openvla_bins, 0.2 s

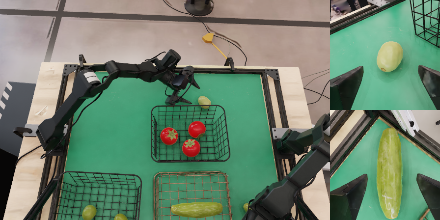R 339 380 872, 28 62 73, -78 59 -20, 66. L 121 -65 1094, 81 51 31, -48 86 -17, 72. Camera 1019, 2 -41 -91

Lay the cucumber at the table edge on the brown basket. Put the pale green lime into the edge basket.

135 143 145 128 128 127 214 148 139 134 133 128 131 228
